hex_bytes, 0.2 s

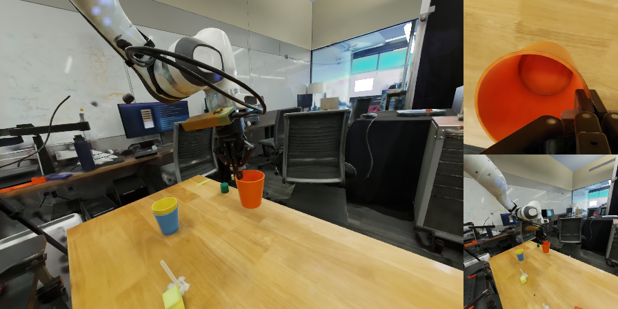R 0 183 431, 9 99 -6, -81 11 58, 4. Camera 381, -3 28 96, 100 10 0

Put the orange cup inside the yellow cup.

86E9437A27FD7F87FAFFF
